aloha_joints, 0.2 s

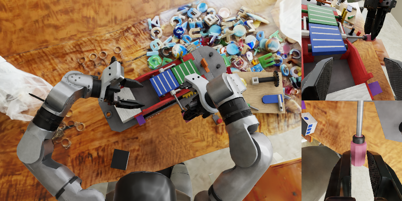R joints -136 -50 128 24 98 79 70, 247 -103 108, -26 43 -86, 43 -75 -50, 18. L joints -91 68 -60 10 -87 45 -59, 293 32 156, -2 -94 -35, -91 -13 40, 61. Camera 117 -2 846, 23 1 -97, 4 -100 0
[-1.588, 1.192, -1.052, 0.180, -1.511, 0.794, -1.035, 0.74, -2.366, -0.876, 2.240, 0.417, 1.704, 1.379, 1.224, 0.21]

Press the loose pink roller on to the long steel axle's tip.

[-1.588, 1.192, -1.052, 0.180, -1.511, 0.794, -1.035, 0.73, -2.356, -0.851, 2.244, 0.452, 1.687, 1.379, 1.250, 0.00]
